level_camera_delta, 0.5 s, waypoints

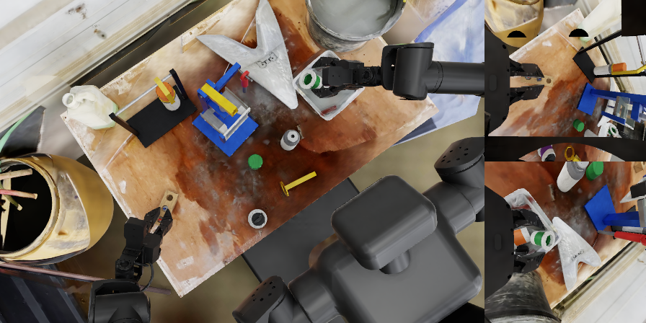R 228 1135 402, -46 86 23, -1 -26 96, 62. L -237 1125 -14, 13 81 57, 98 0 -21, 20. Camera 1210, 0 99 12, 100 0 0

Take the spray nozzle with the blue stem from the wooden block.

R502492498501500500501 L492508499499498501499
